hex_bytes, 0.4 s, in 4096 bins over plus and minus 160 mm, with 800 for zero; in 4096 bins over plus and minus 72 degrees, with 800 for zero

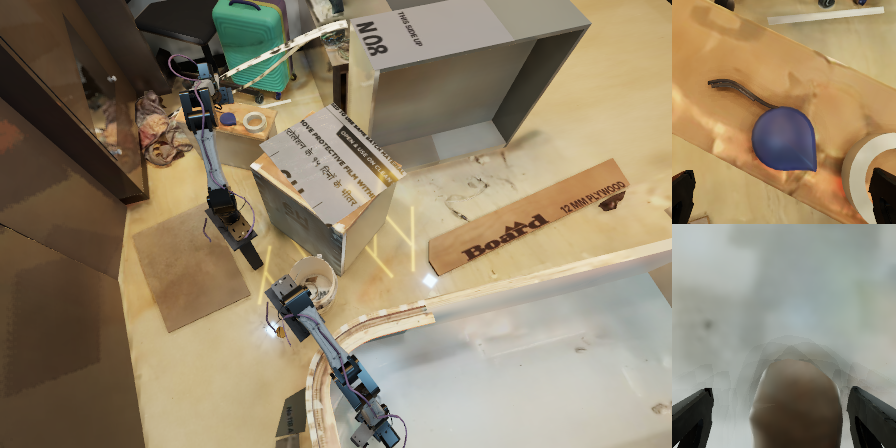R 135 1535 -118, -2 98 -18, -75 11 65, 68. L -523 1136 1165, -12 83 54, 98 0 22, 89. Camera 1559, 0 90 44, 100 0 0

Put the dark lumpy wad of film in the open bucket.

7F980C8007F78018043EA800800800800800800000
